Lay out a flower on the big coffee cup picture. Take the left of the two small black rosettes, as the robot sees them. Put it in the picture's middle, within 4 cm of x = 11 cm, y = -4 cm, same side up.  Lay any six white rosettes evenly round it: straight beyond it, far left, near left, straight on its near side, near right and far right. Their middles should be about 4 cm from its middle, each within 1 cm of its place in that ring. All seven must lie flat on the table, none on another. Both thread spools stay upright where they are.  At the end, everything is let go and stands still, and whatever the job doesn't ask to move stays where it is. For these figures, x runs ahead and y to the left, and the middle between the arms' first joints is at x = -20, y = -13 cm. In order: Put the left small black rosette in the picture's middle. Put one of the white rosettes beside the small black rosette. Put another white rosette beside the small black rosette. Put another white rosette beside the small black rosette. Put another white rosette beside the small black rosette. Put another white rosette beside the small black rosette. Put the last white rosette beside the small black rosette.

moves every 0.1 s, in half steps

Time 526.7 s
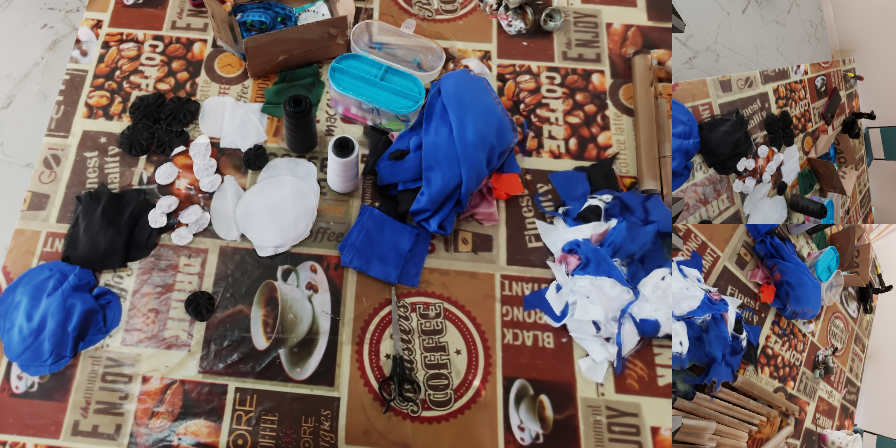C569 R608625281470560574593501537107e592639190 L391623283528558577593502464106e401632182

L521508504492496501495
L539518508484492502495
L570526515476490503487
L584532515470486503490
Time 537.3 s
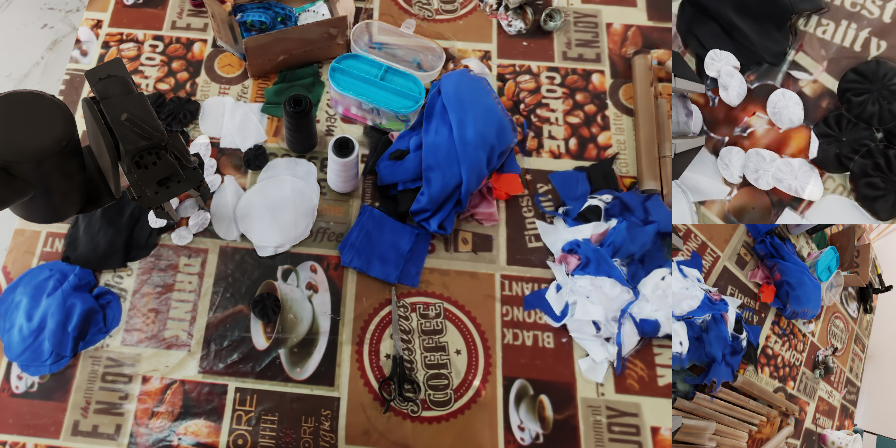C569 R608625281470560574593501537107e592639190 L449670325500600500587500549033e390587270

hold
L520494484500520500490
L543492467500538500490
L571494446500560500490
L587498430500576500490
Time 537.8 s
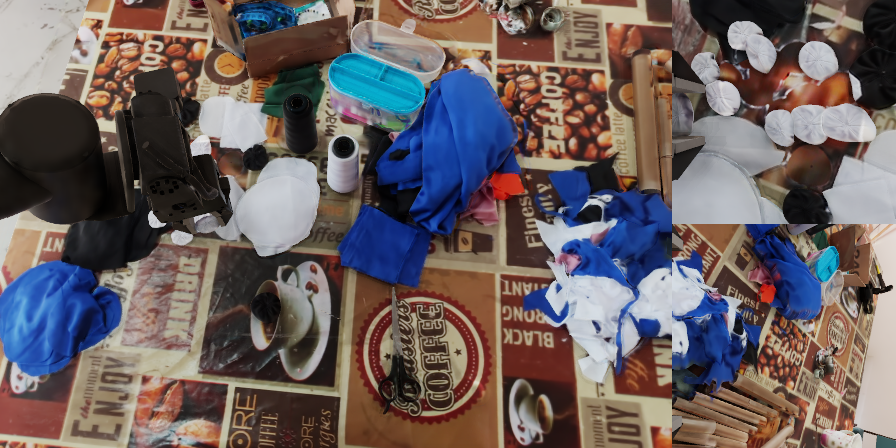C569 R608625281470560574593501537107e592639190 L459669317500600500598500518033e393586273

L594502423500582500490
L592506426500580500490
L587512430500576500490
L581514435500570500490
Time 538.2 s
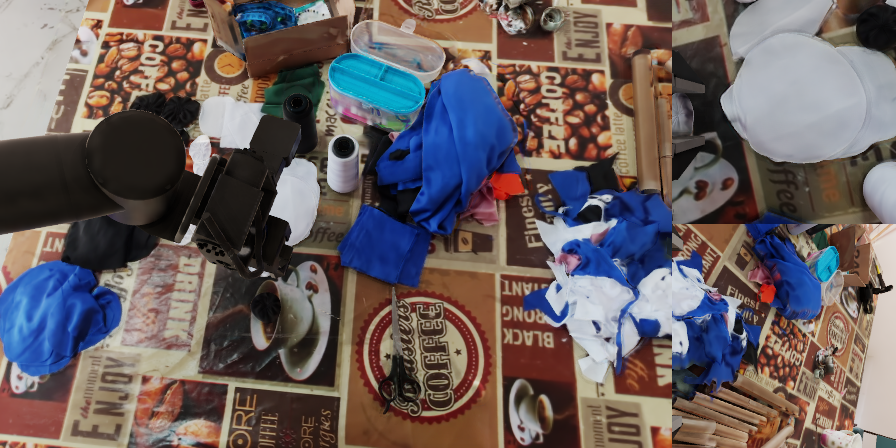C569 R608625281470560574593501537107e592639190 L478670302500600501592500462033e403586281

L561514449498552500490
L544516461498538500490
L518524484500518502490
L505530493
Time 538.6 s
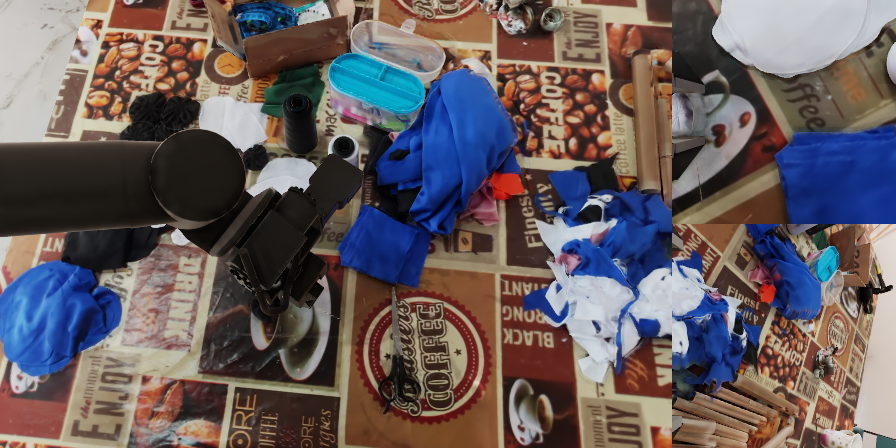C569 R608625281470560574593501537107e592639190 L485674296500600501581500442033e411588285

L498524498
L500514498
L500508500500500500514
L500506500500500500505
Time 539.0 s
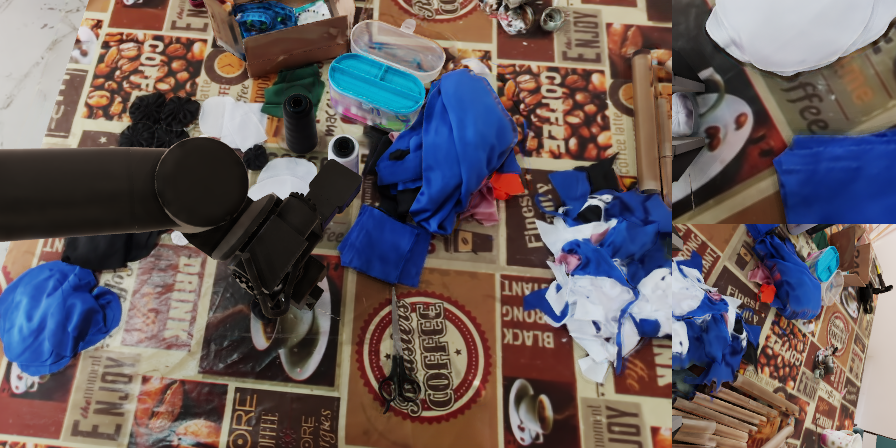C569 R608625281470560574593501537107e592639190 L485677296500600500581500442038e412589285

Le502492502
Le502492502
hold
hold
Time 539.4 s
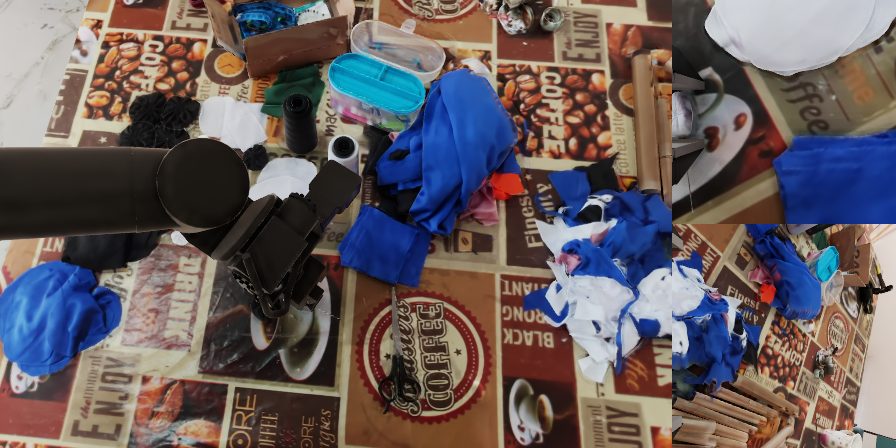C569 R608625281470560574593501537107e592639190 L485677296500600500581500442038e412588285

hold
L500478500
L500458500
L480460518502502500500
L461474532502504500500
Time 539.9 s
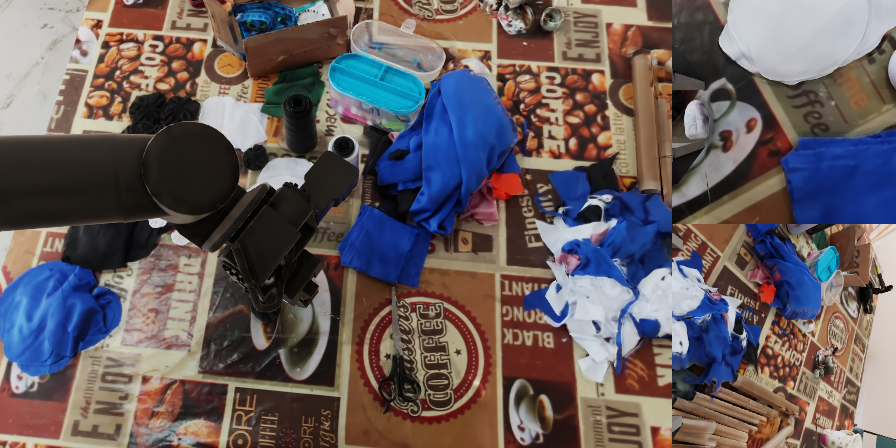C569 R608625281470560574593501537107e592639190 L484672296499600500581500441038e411585285

L435482553500504500500
L419484567500504500500
L412488576502502500500
L413494572502504500500
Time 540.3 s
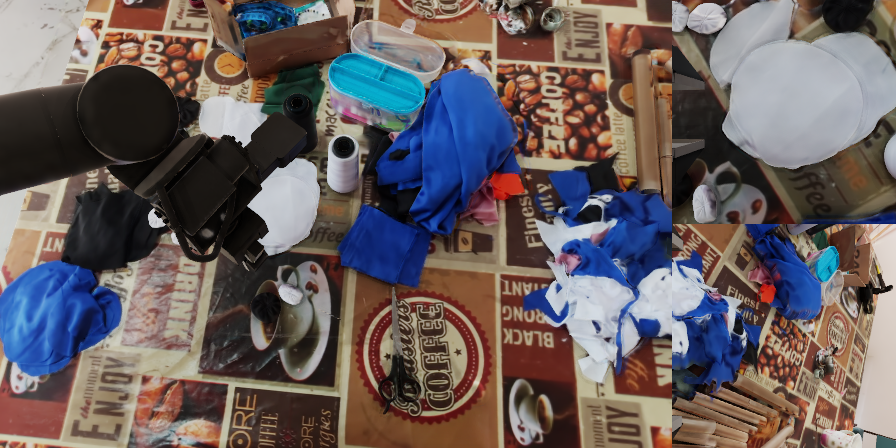C569 R608625281470560574593501537107e592639190 L468669307500600499578500437038e404582282

L419500565
L424504561502502500500
L444508544e494492497
L461510532500500498500e498488500
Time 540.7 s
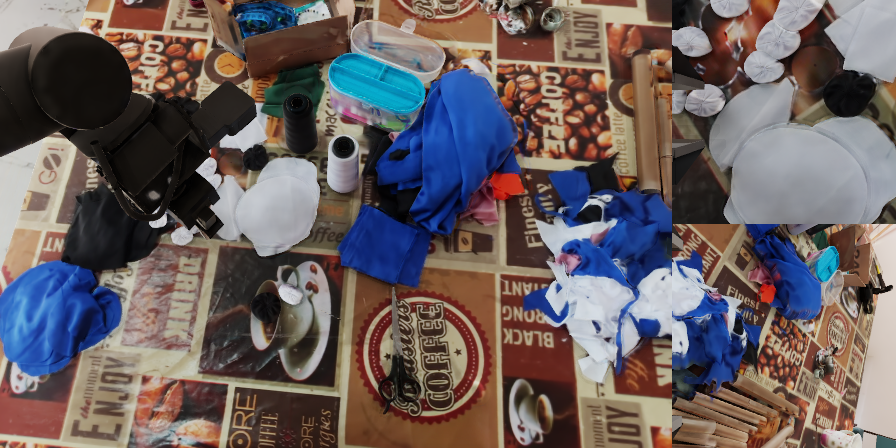C569 R608625281470560574593501537107e592639190 L453671320500600500576500435038e401581280

L478506519
L490500505
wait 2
L500506498
L500512496
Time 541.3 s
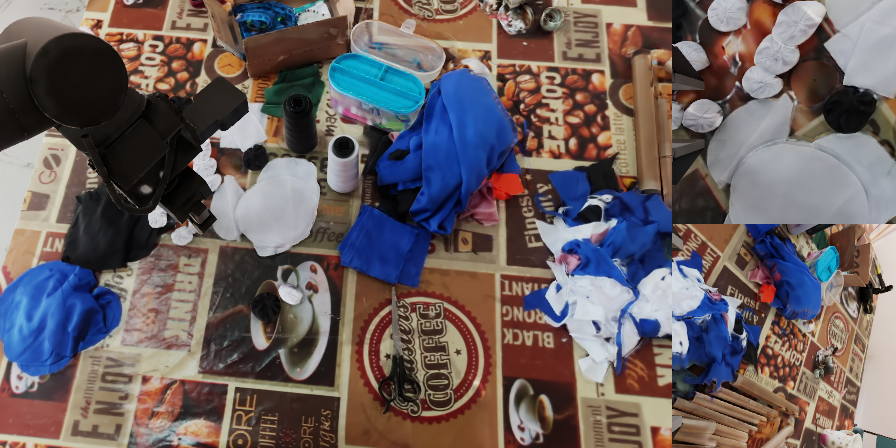C569 R608625281470560574593501537107e592639190 L451672321500600501576500435038e401581280

L500524496
L500532496
L500528496
L502518498
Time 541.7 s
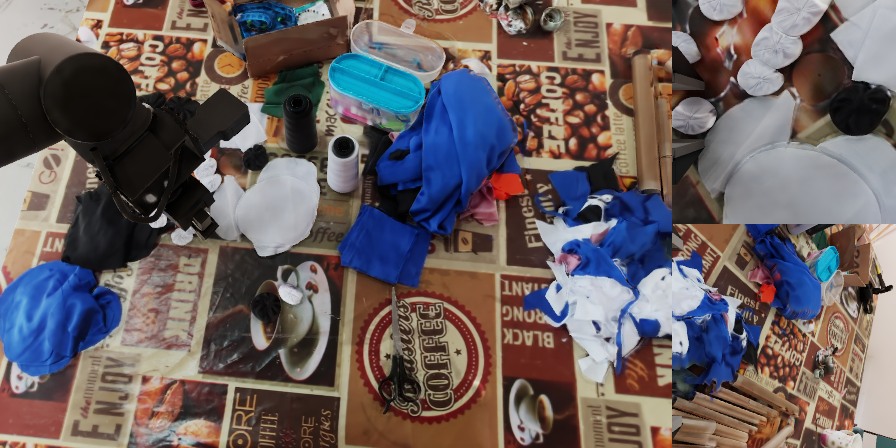C569 R608625281470560574593501537107e592639190 L451677321500600501576500435038e401583280

L502508500500500500476e507492505
L502502500500500500476e504488504
L496500502500500502484
L496500498500500502487
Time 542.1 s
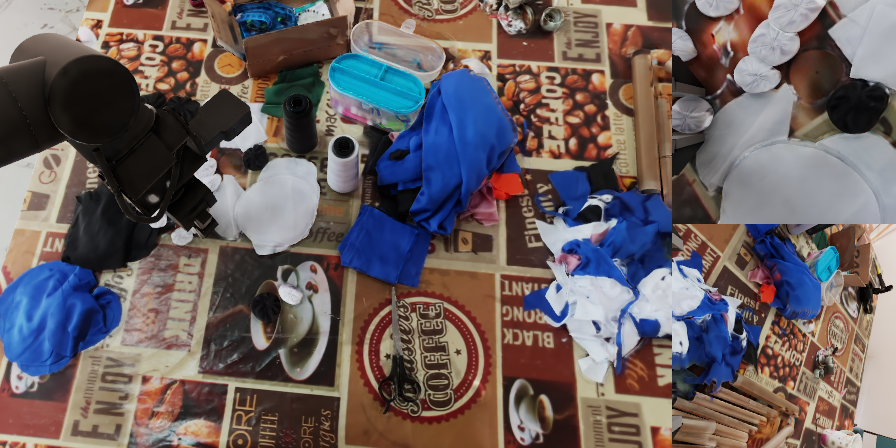C569 R608625281470560574593501537107e592639190 L451677321501600500576500435028e402582280

L496476500500500502487
L498454500500500500487
L500464504
L500486504
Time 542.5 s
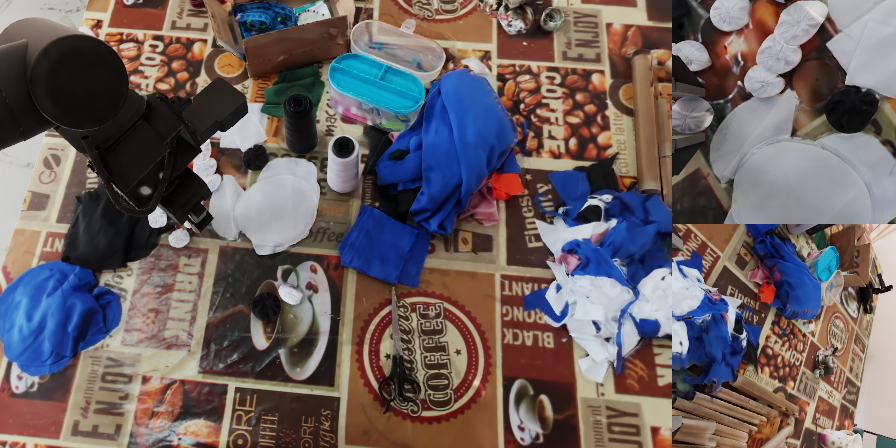C569 R608625281470560574593501537107e592639190 L451671321500600500576500435028e401579280

hold
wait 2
L513492470500494500490
L526486443500488500490
L540492407498484500490
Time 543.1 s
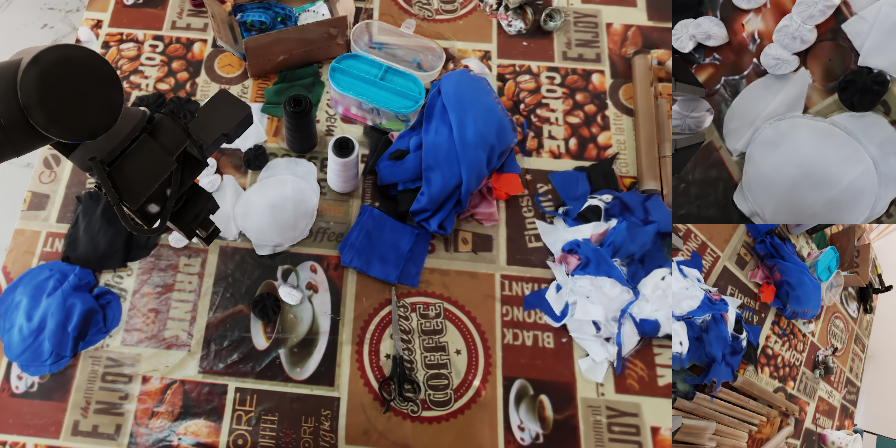C569 R608625281470560574593501537107e592639190 L455669313500600501580501440028e398579278

L550498386498478500490
L549510378498480500490
L546516384498482500490
L536520408498486498490
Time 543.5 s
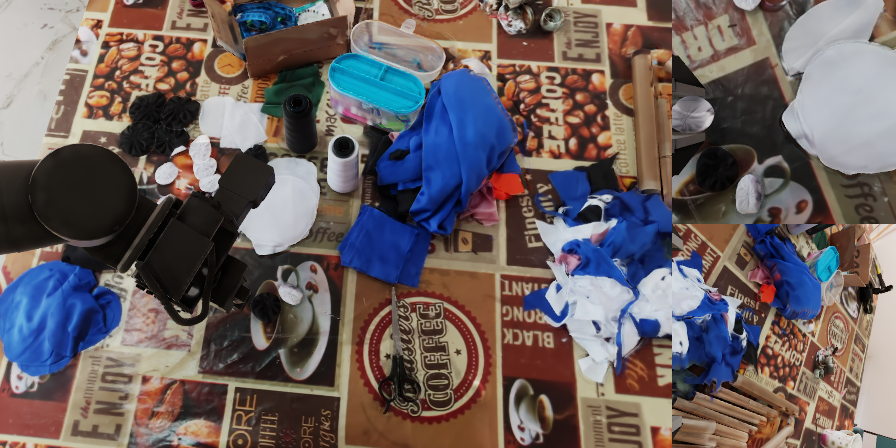C569 R608625281470560574593501537107e592639190 L465671291500600501589501453028e393581274

L527522431498490498490
L510528465
L502532486e509508507
L500524498e509502507
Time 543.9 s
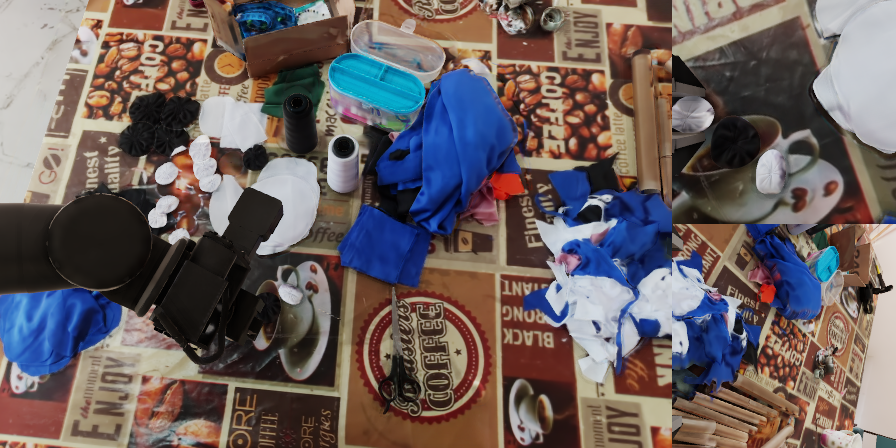C569 R608625281470560574593501537107e592639190 L467676285500600500590500456028e393584273

L498512500
L500506500500500500514
L500506500
L500504500
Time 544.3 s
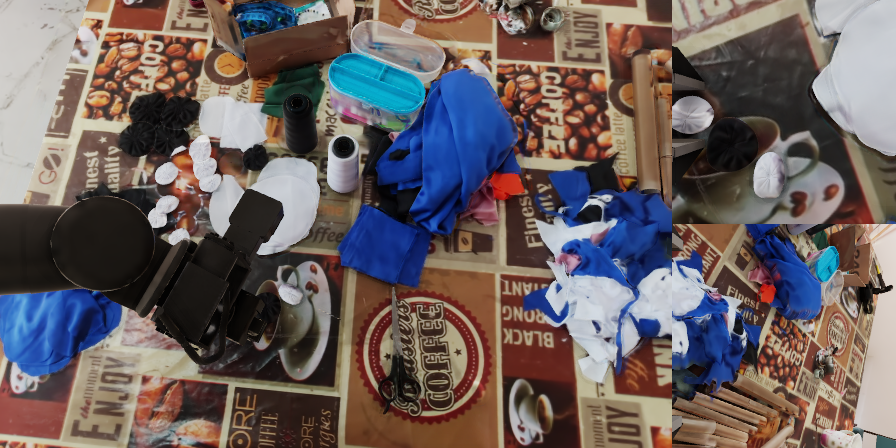C569 R608625281470560574593501537107e592639190 L467677285500600501590500456039e393585274

L500504498500500502494
L500502498498500502492
L500502498498500500494
hold
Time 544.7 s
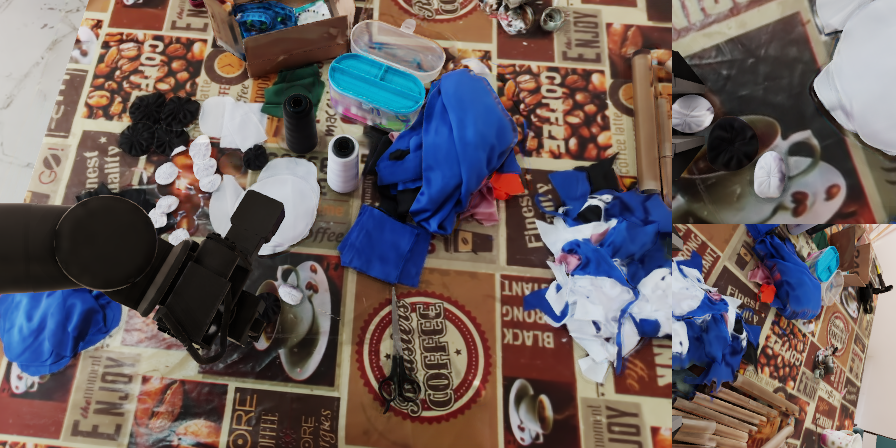C569 R608625281470560574593501537107e592639190 L467677285500600500590500456033e394584274

hold
hold
L500480500
L500460500
L494460533502484500500
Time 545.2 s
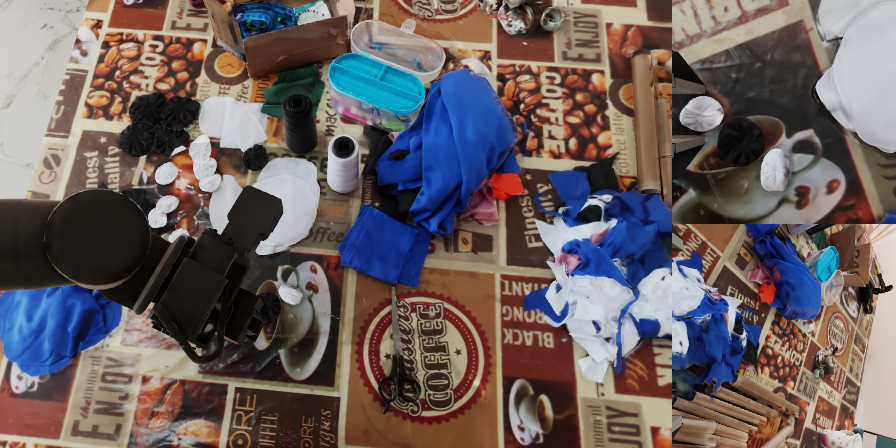C569 R608625281470560574593501537107e592639190 L467673285500600499591500458033e393583273

L487472564502468500500
L477482601502448500504
L471484624502436500500
L467490636502430502506
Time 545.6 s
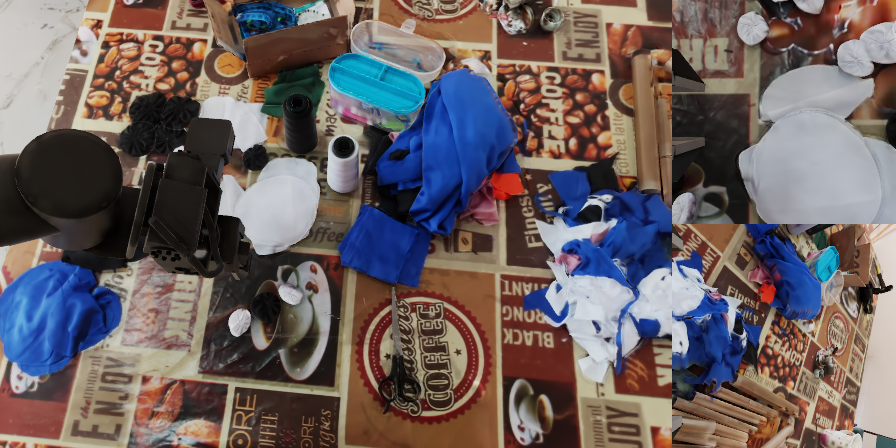C569 R608625281470560574593501537107e592639190 L463670302500600499599500489035e392581272

L468494634502432502500
L473502624500436500500
L474508613500440500500
L481512585500456500500
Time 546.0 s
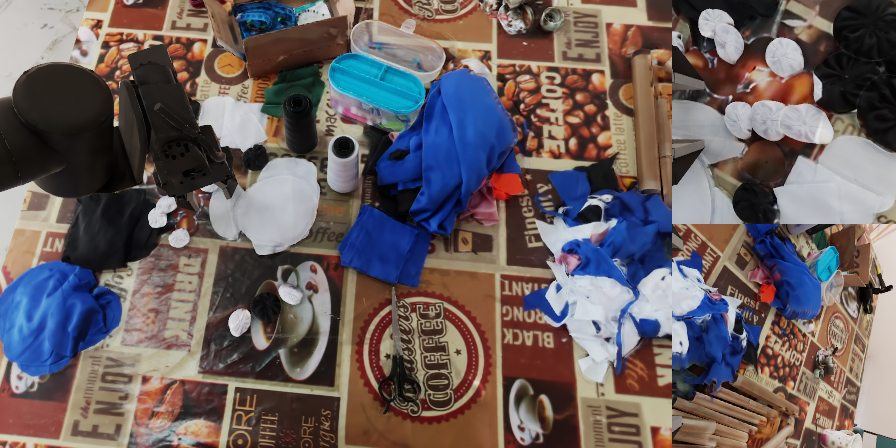C569 R608625281470560574593501537107e592639190 L457670328500600500593500537039e397582277

L486512560500468500500e519534512
L495508531500484500500e508528503
L503504508
L506498501
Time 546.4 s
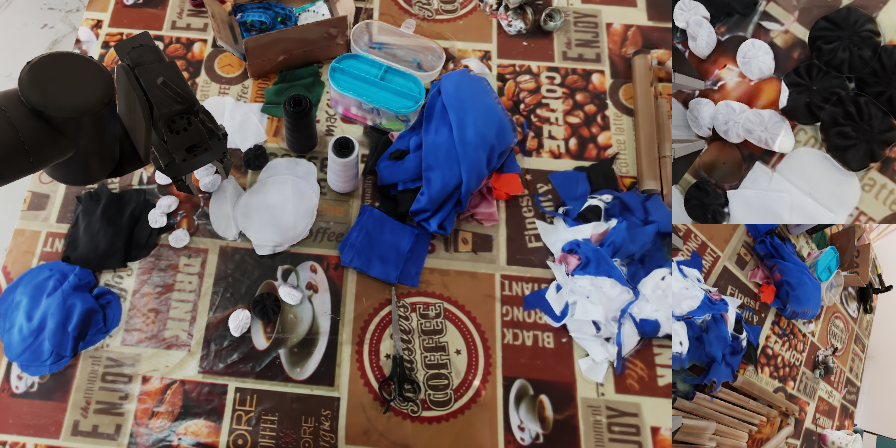C569 R608625281470560574593501537107e592639190 L455671336500600500587500549039e399586278

L504498502
hold
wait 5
L500520498
L502538496
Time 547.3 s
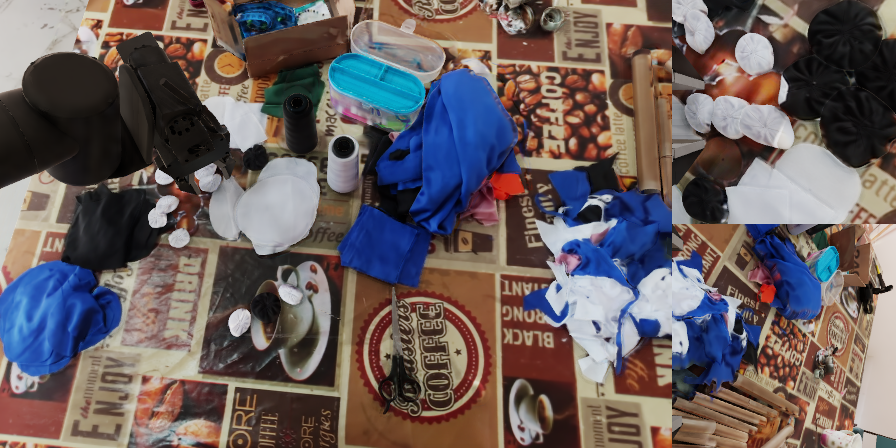C569 R608625281470560574593501537107e592639190 L456673336500600500587500549039e400587278

L501536494
L498524496e502530496
L498510500500500500480e497528492
L500502500500498498480
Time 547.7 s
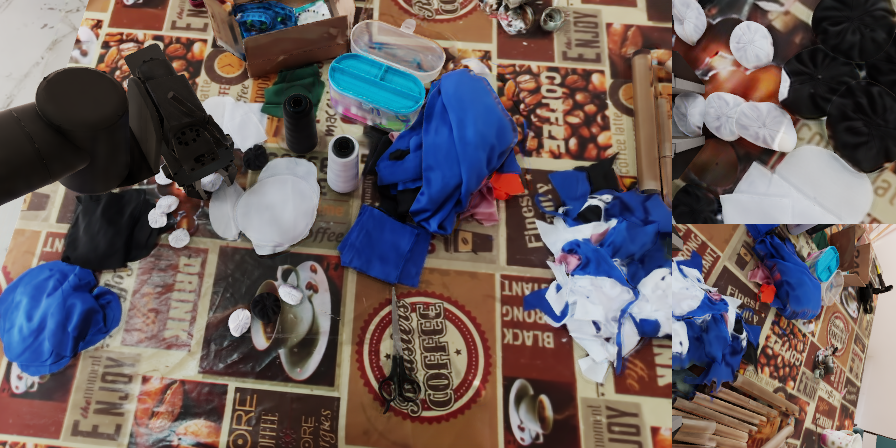C569 R608625281470560574593501537107e592639190 L456677336500600500587500548030e400592278

L498500498500498500486
L496502498500500502493
L496478498500500502493
L498454498500500500492e487496491
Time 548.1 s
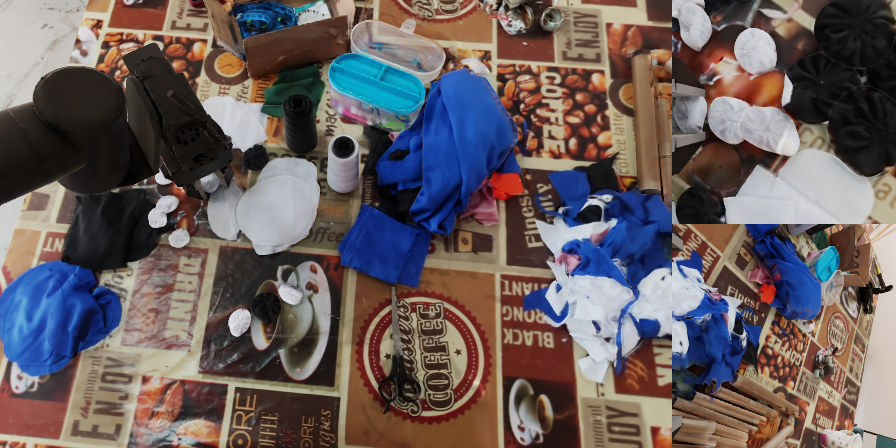C569 R608625281470560574593501537107e592639190 L456674335499600500587501549027e400591278

L500462504e489500493
L502488502
hold
hold
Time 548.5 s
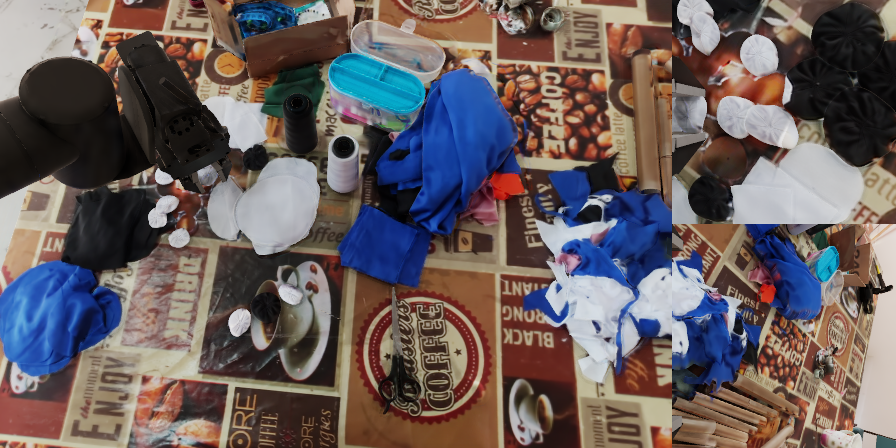C569 R608625281470560574593501537107e592639190 L456671335500600500587500549027e398591277

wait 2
L512494477
L527490455500498500490
L548490424500496500490
L558494405
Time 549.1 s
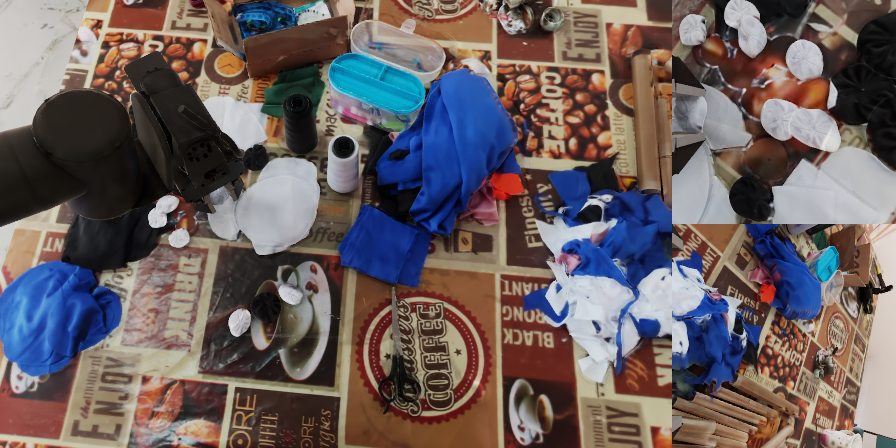C569 R608625281470560574593501537107e592639190 L462669325500600501586500552027e396592275

L563498395498498500490
L561502393
L563508393498498498490
L565512390498498498490
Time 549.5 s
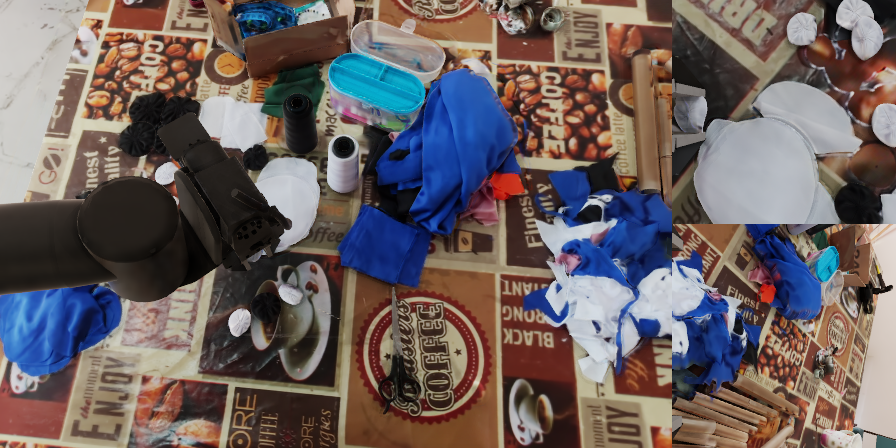C569 R608625281470560574593501537107e592639190 L475669304500600501584500555027e398595275

L559514397498498500490
L556516403
L542516425498500500490e543506525
L530516442e537496524
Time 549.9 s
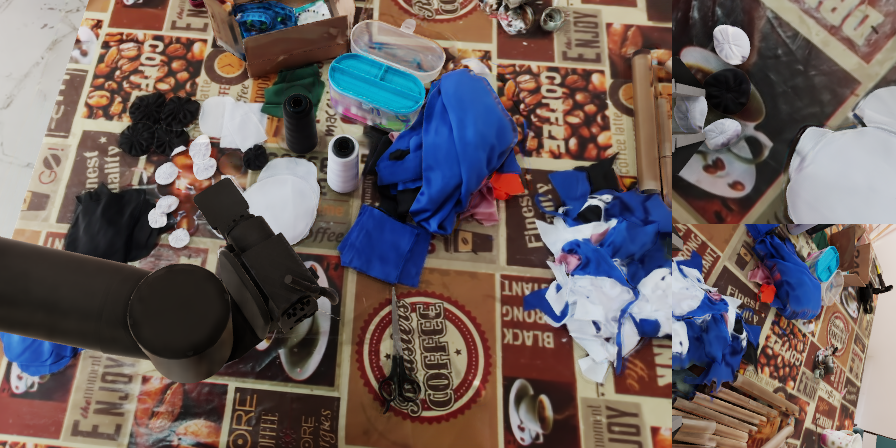C569 R608625281470560574593501537107e592639190 L485672287500600500583500556027e405600279

L512520477
L503530492
L498526498
L500516498
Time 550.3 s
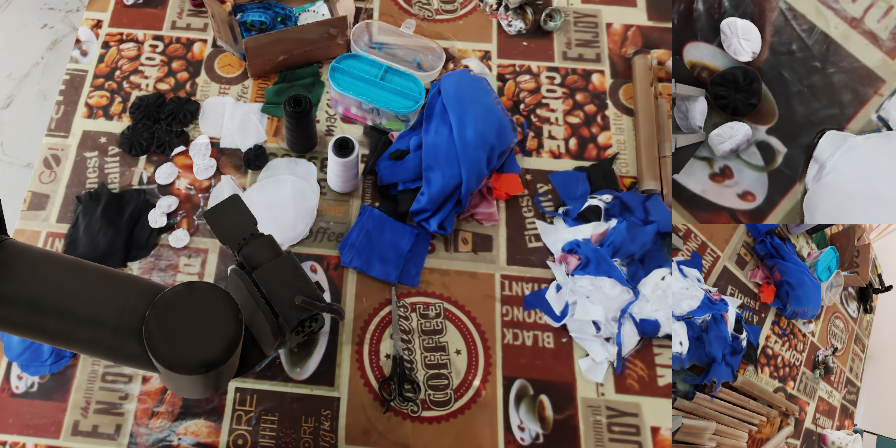C569 R608625281470560574593501537107e592639190 L486676285500600500583500556027e407601280

L500508500500498500514
L500506500500498500510e505490506
L500504498500500500506e503490506
hold
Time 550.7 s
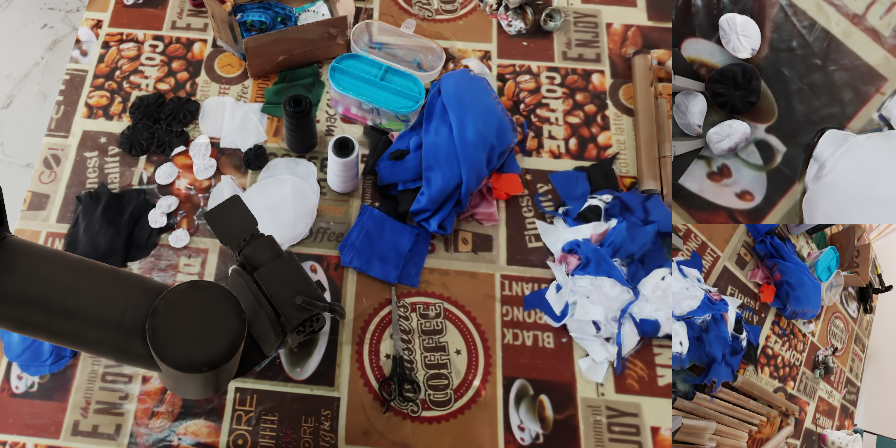C569 R608625281470560574593501537107e592639190 L486677286500600500583500556036e408600281

L498502498
hold
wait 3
L498480498
L498458498
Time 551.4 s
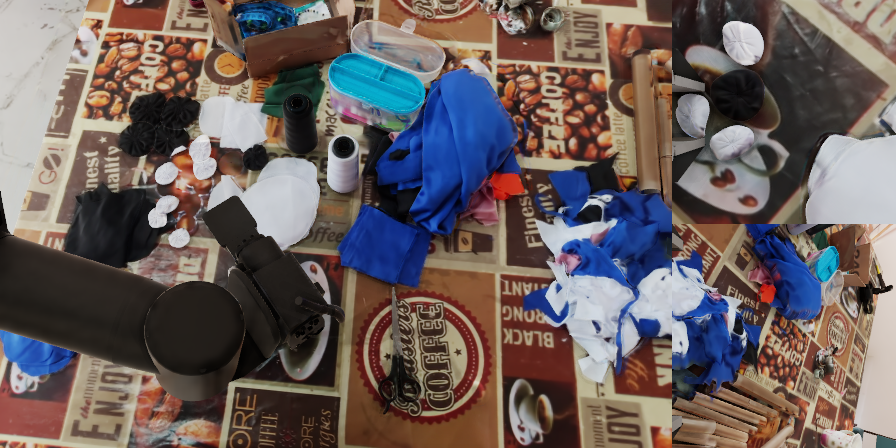C569 R608625281470560574593501537107e592639190 L485676284499600499583501556036e408599281

L485460526
L469474550
L442482579502494500500
L428482596502492500500
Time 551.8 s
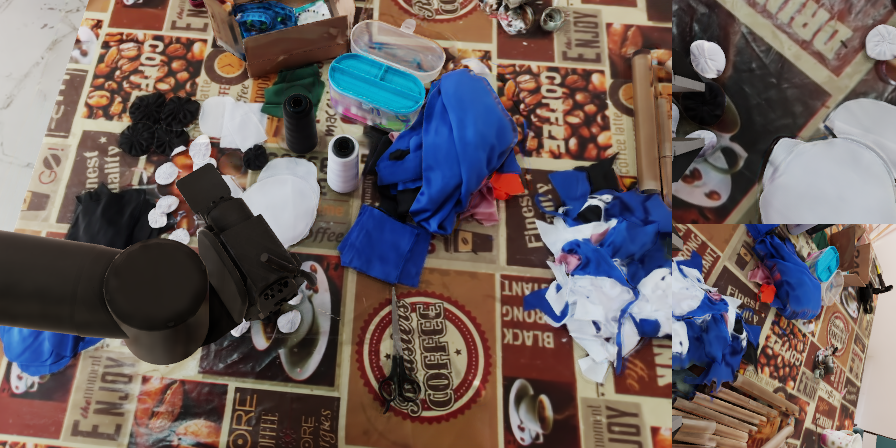C569 R608625281470560574593501537107e592639190 L477671294499600498583502556036e399594277

L421484605504492500500
L423486603504492498500
L420490601504492498505
L421492603504494500505
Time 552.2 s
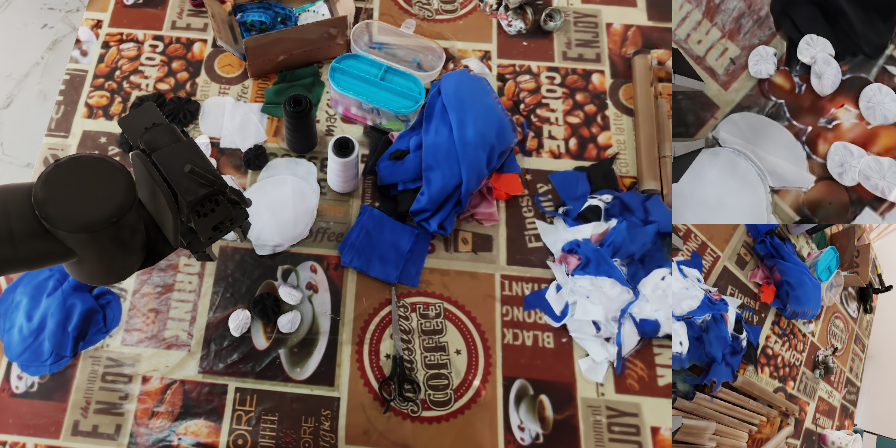C569 R608625281470560574593501537107e592639190 L461670314500600499581501559038e391589271

L420496601502494500500
L420496601502492500500e498504498
L422500595502492500500e504510504
L429504588502494500500
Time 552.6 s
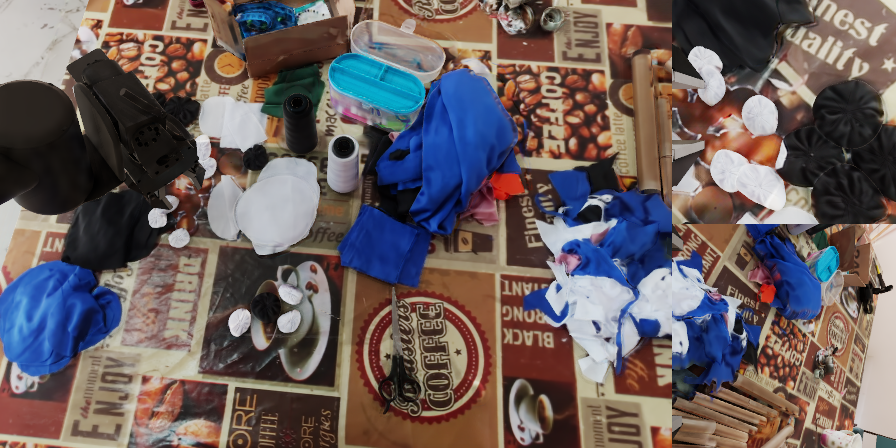C569 R608625281470560574593501537107e592639190 L445670332500600499579501562040e391589271

L449506568
L465504550502496500500
L485502526
L497498510
